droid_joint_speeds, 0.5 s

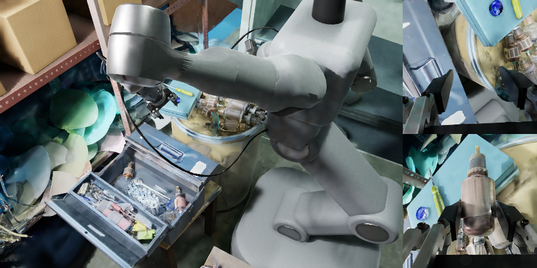R joints -89 68 16 136 69 -20 54, 390 -162 271, 74 8 -67, -37 -79 -50, 44. L joints -68 -48 126 -111 -140 30 3, 401 120 326, 1 -45 -89, -36 -83 42, 57. Camera -82 755 1109, 32 -58 -75, -87 -49 0

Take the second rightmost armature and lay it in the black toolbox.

[0.11, 0.08, -0.09, -0.04, 0.13, -0.02, -0.16, 1.00, 0.04, -0.32, -0.15, 0.13, -0.57, -0.04, -0.13, 0.43]
